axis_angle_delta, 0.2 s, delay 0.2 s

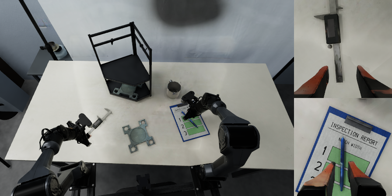R 314 -255 69, 19 18 -96, 62 -79 -2, 24. L 197 308 60, 33 -13 -94, -67 -73 -14, 45. Camera -102 -38 920, 52 2 -86, 2 -100 -2

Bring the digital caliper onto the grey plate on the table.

right position: 0.0 0.0 0.0; gripper: 2.4
left position: 0.6 2.2 -0.5; rotation: -0.77 0.35 0.54 9.3; gripper: 4.5
